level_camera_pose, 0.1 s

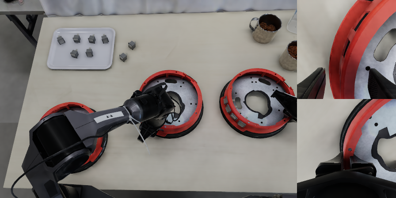R 394 797 258, 1 100 -3, -74 3 67, 9. L -36 791 244, -11 99 6, 54 1 84, 49. Camera 853, -6 92 39, 100 7 0
R599699315501600497426503567009 L491698311489599506554501584049

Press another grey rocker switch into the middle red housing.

R598699315500600497427502568006 L491696311487599506555502583050
